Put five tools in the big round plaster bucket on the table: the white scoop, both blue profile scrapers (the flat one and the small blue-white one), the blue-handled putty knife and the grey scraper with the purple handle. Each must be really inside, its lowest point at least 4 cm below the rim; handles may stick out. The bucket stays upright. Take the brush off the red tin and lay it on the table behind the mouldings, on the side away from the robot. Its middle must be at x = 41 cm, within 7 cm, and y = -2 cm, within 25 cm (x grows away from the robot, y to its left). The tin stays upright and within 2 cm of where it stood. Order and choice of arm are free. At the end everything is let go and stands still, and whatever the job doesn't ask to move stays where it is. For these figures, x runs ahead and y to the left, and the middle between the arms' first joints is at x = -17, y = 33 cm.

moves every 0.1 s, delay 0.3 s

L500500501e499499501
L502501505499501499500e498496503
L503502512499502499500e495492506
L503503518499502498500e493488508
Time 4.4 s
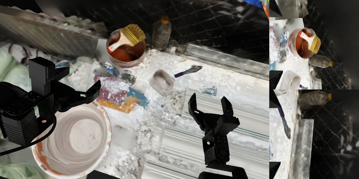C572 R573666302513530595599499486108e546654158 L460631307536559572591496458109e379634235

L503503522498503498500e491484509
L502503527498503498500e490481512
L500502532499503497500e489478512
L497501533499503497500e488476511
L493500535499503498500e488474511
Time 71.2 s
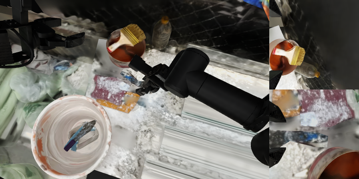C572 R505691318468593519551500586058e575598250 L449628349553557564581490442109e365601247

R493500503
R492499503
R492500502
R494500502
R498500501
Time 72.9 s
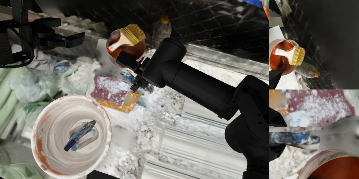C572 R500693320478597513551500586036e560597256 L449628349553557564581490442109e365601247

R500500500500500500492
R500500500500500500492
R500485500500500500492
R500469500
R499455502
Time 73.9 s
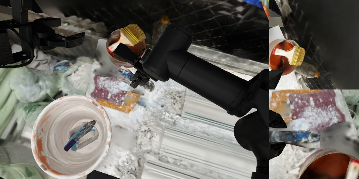C572 R499679318478597512551501586032e562590257 L449628349553557564581490442109e365601247

R489474490e499478500
R499489501
R502499501
hold
hold
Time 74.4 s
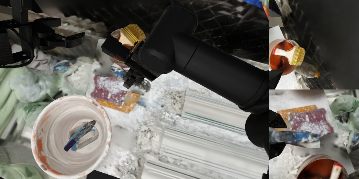C572 R493659312477597513551501586032e562579257 L449628349553557564581490442109e365601247

R495497501501498501490e500498500
R481489501505492504490e501495499
R461477499509484507490e502490498
R445466489512476509490e502485498
R434459473513467510490e502482497
R433457452513460509490e503480496
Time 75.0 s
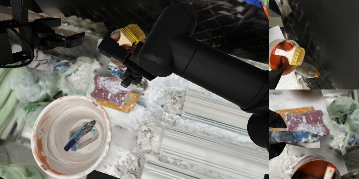C572 R490657312475596515547499588032e562578257 L449628349553557564581490442109e365601247

R440461432513456506490e504478495
R454469417512454502490e503479494
R472480411510454498490e502481494
R489489418508460495490e502483495
R501496435507469495490e502487495
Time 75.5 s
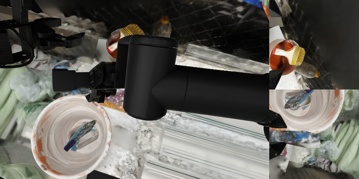C572 R457637290450586509482479596032e564569255 L449628349553557564581490442109e365601247

R504499460505481497490e502492497
R503500484502493499490e501497499
R501500497
hold
hold
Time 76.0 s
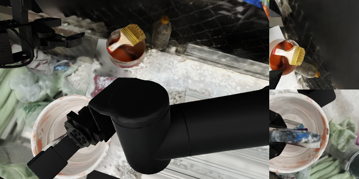C572 R452633259455589493434472570032e565562253 L449628349553557564581490442109e365601247

hold
R496514500
R492529499
R494530496
R494530496
R492533498
R494530497
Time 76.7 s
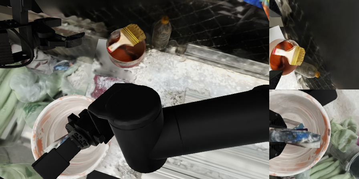C572 R451639259455589493434471569032e563565254 L449628349553557564581490442109e365601247

R494530497
R491533498
R493530496
R495522496e493522504
R496518498e495521503
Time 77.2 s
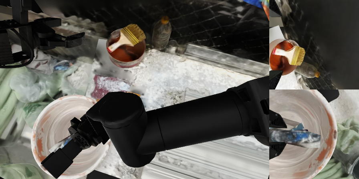C572 R447653258455589493434471569032e559573257 L449628349553557564581490442109e365601247

R497511497499500500515
R498504498499500500515
R499501500500500500512
R499500500500500500505
hold
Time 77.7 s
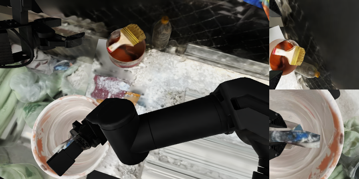C572 R445662257455589493433472569037e556580259 L449628349553557564581490442109e365601247

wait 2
R504484500
R508467501
R509456504
R510455505
R510456505
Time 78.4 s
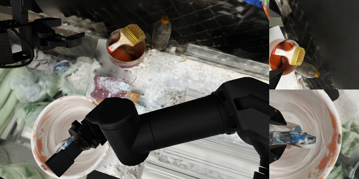C572 R446659257455589492433473569045e557578258 L449628349553557564581490442109e365601247

R510456505
R506473503
R502489503
R501500500
hold
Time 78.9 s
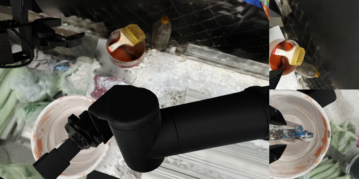C572 R451638258455589492433473569045e564568255 L449628349553557564581490442109e365601247

hold
R503499501e503500499
R512498503500502500500e512502496
R523497506500503501500e525505491
R534496508500505502500e538509485
R543496508499506503500e547512478
R550498507499507502500e552515470
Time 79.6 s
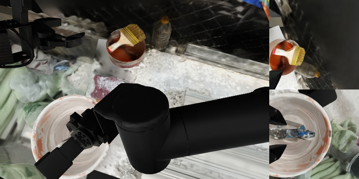C572 R454637259455589493434472570045e568568253 L449628349553557564581490442109e365601247

R555500504500508502500e554516463
R558502498500509502500e553517455
R558505492500510501500e550516448
R556507488500510500500e543515445
R552508485499509499500e537513443
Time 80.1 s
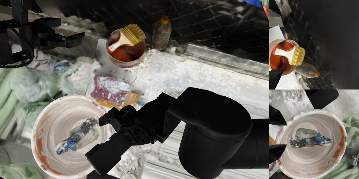C572 R478636262451587499444470577045e591574239 L449628349553557564581490442109e365601247

R547508482499508498500e529511444
R539508481500508498500e522509448
R531507482500507498500e515506455
R523506486499505498500e510504466
R513504492e505502479
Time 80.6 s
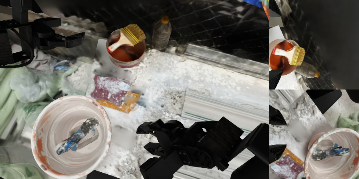C572 R504639256453588506456471585045e610580213 L449628349553557564581490442109e365601247

R505502497e502501491
R501501498
hold
hold
hold
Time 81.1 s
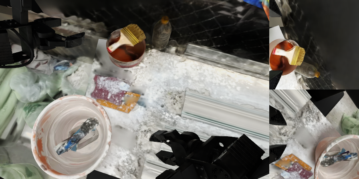C572 R512641251456589508461472588045e614582200 L449628349553557564581490442109e365601247

hold
L500502501e501504500
L500510505e504510503
L503521510498502500500e509517508
L509533512496505501500e515522515
L517538514496506502500e521524521
L527542513496508503500e526524526
L536543510495510505500e532520531
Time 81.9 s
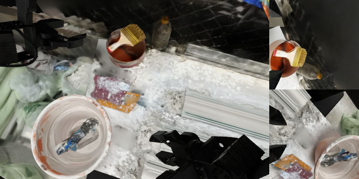C572 R512641251456589508461473588045e614582200 L449634352554558562580490441109e368606250

L541541508495512508500e536514535
L543534508496512510500e538507536
L540526507497511510500e537501534
L533518505498510510500e532497528
L523512504499508509500e525495521
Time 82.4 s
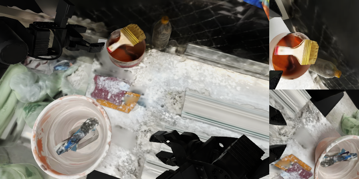C572 R512641251456589508461473588045e614582200 L462654357556567549571491430109e381615262

L514506503500505506500e516496513
L506502502e506498505
hold
hold
hold
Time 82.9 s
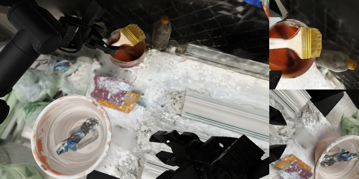C572 R512641251456589508461473588045e614582200 L476663359551577539560500420109e395615274

hold
L500503500500499500460
L500507501500499500460
L500509500500499500460
L500510500500499500465
L500510500500499500480
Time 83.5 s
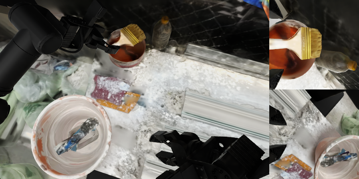C572 R512641251456589508461473588045e614582200 L476664359551577539561500421096e395615274

L499509501500498500488
L499511501
L501514500
L500516499
L500512498
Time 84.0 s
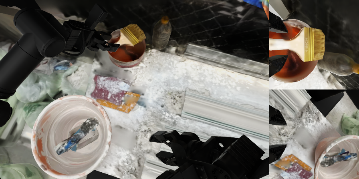C572 R512641251456589508461473588045e614582200 L476668360550577540563501422053e396617273

L500507499
L500504500
L500503499500500500460
L500502499500500500460
L500501500500500500460
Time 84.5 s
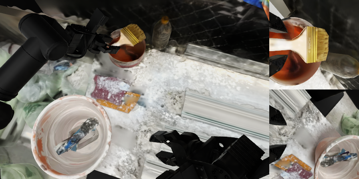C572 R512641251456589508461473588045e614582200 L476673360550577541563500422052e396619273

L500500500500500499473
L500500500500500499473
L500500500500500500473
L500495497
L500489495500501500490
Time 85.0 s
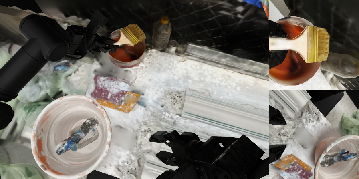C572 R512641251456589508461473588045e614582200 L476673360550577540563500422028e396619272

L501485494
L500483496501502499490
L501482496
L500483496
L501487497
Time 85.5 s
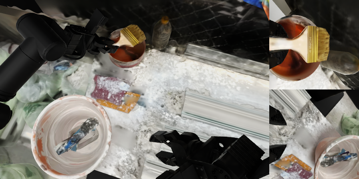C572 R512641251456589508461473588045e614582200 L476671357550577539562500421028e395618272

L501491494500502500490e494492500
L502494489500504500490e491491499
L502494488501505500490
L503495486501505500490
L503496486501505500490
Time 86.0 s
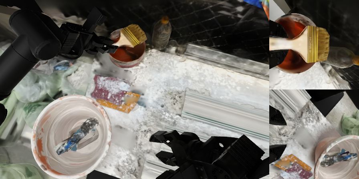C572 R512641251456589508461473588045e614582200 L476666353551577538560499420028e392616272

L503497485500505499490
L502497485500504499490
L502497487500504500490
L503497489500504500490
L502497490501503500490
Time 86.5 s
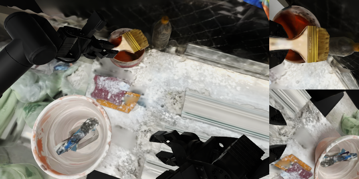C572 R512641251456589508461473588045e614582200 L477664347554577534553500415028e388614270

L502497491501503500490
L502498491
L502498493500502499490
L502498493500502499490
L501497494501502500490
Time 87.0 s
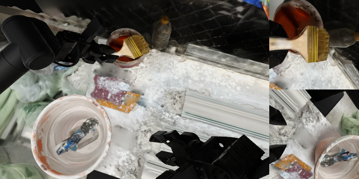C572 R512641251456589508461473588045e614582200 L478663341556577531548500412028e386613268

L501497494501502500490
L502498495
L502498495500502499490
L502498495
L500498497
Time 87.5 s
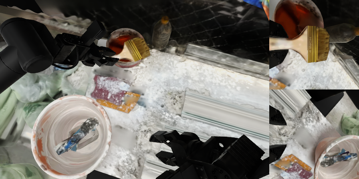C572 R512641251456589508461473588045e614582200 L478663338557577529545500411028e384612267

L501499497500501500490
L501497497
L501497497500501500490
L501497497
L501497498501502499490
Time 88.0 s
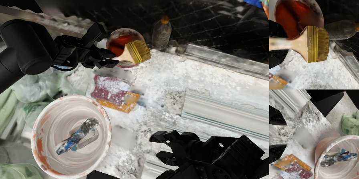C572 R512641251456589508461473588045e614582200 L479663335558577528544500410028e383612267

L501497498
L500499497
L501500496
L501499496500501500490
L501498498
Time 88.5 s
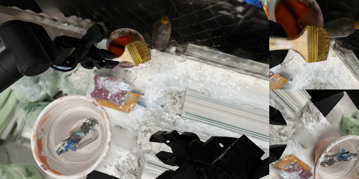C572 R512641251456589508461473588045e614582200 L479662334558577527542500409028e382611266

L501498499
L501498500
L501498501
L501498501
L501498501
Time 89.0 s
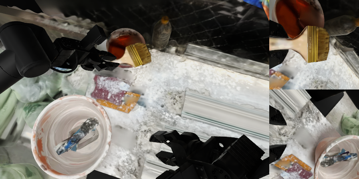C572 R512641251456589508461473588045e614582200 L479663332558577526541500409028e382611266

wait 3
L506501500499501499490e503501502
L523505500498502496490e512505509
L545510501496504494490e525509518
L566515498494506493490e540510527
L581516495494509494490e552507532
L589517490495511496490e562502533
L590517488497512498490e568494532
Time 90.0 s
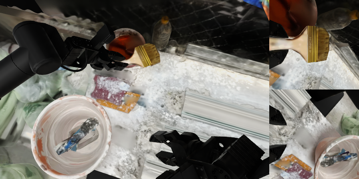C572 R512641251456589508461473588045e614582200 L492665333564574520537494407028e390613271

L585516488500512501490e570486527
L574515490504511505490e569480521
L562511494507510506490e564477515
L547507499509508506490e553477508
L531505504508506506490e540481504
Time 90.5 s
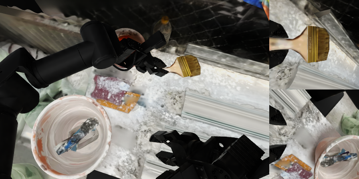C572 R512641251456589508461473588045e614582200 L535673327570572503518487402028e420612285

L517503504506504504490e524487501
L506501504503501502490e509494500
L500501502
hold
hold
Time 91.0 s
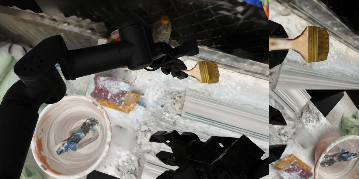C572 R512641251456589508461473588045e614582200 L554676326564577504507500400028e442604288

hold
L500506500
L500511500
L499517500
L499518499
L499518499
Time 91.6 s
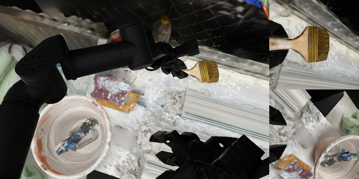C572 R512641251456589508461473588045e614582200 L554677327564577505507500400028e442604288

L499517499
L499517499
L499516499
L499517498
L499513499
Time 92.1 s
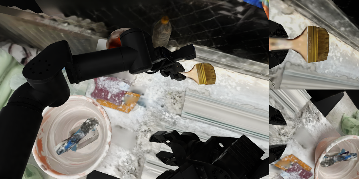C572 R512641251456589508461473588045e614582200 L554684327564577505507500400028e444607287

L499508499499500500524
L500503499500500500524
L499502499500500500521
L499502499500500500509
L499502499
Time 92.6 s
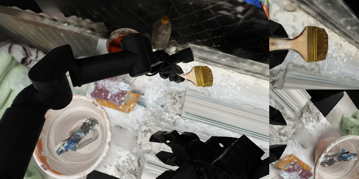C572 R512641251456589508461473588045e614582200 L554689327564577505507500400036e445610286

L499502500
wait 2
L499495500
L499488500
L501483501
L502482501
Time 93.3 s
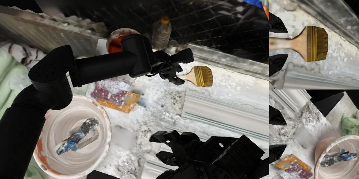C572 R512641251456589508461473588045e614582200 L554689326564577505507500400051e445610286

L501483501
L500484501
L500484501
L501484500
L501483500
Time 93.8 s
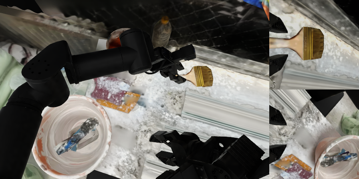C572 R512641251456589508461473588045e614582200 L554683326564577505507500400051e443607287

L501483501
L500483501
L500484501
L501490501
L501496501
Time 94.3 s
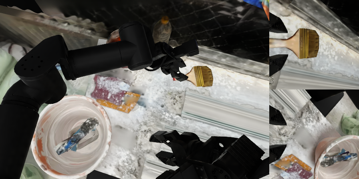C572 R512641251456589508461473588045e614582200 L554676326564577505507500400051e442603288

hold
hold
hold
hold
hold
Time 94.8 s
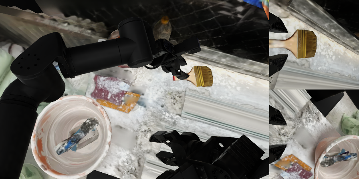C572 R512641251456589508461473588045e614582200 L554672326564577505507500400051e441602289

hold
hold
hold
hold
hold
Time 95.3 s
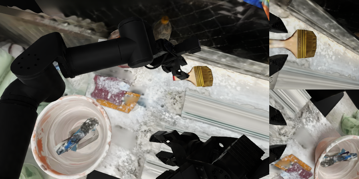C572 R512641251456589508461473588045e614582200 L554672326564577505507500400051e442602289

hold
hold
hold
hold
hold
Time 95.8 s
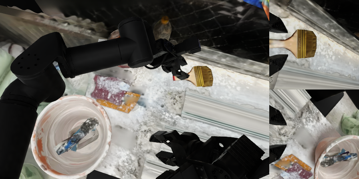C572 R512641251456589508461473588045e614582200 L554672326564577505507500400051e442602289

done
